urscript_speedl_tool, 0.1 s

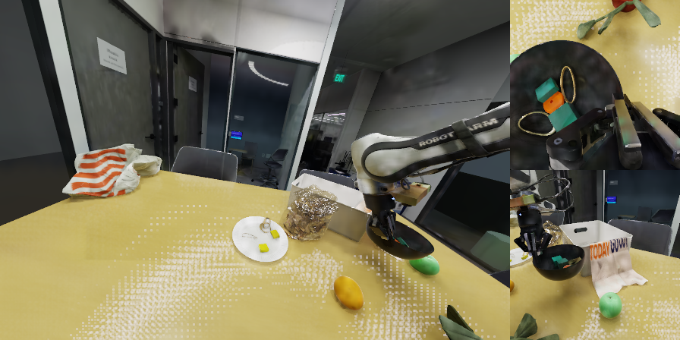R 487 292 359, 38 87 -33, -84 17 -51, 6. Camera 444, 6 32 94, 99 -17 0

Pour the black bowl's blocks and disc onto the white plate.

speedl(in_tool([-0.011, 0.264, -0.058, -0.23, -0.08, 0.12]), a=5)
rq_move(255)
